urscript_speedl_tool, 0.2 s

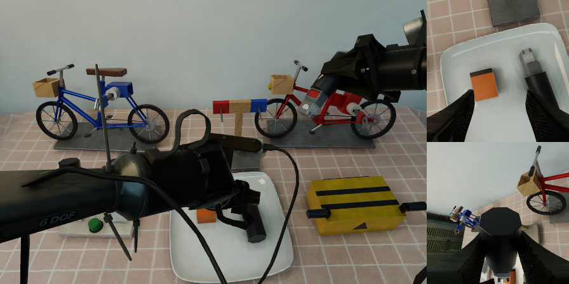R 204 260 411, -62 46 63, 66 75 9, 36. L -2 438 284, 3 89 46, 98 5 -17, 57. Camera 541, -2 72 70, 100 2 0

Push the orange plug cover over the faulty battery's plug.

speedl(in_tool([0.000, 0.000, 0.000, 0.00, 0.00, 0.00]), a=5) # right
rq_move(255) # right
speedl(in_tool([-0.019, -0.010, 0.018, 0.04, -0.07, -0.22]), a=5) # left
rq_move(105) # left
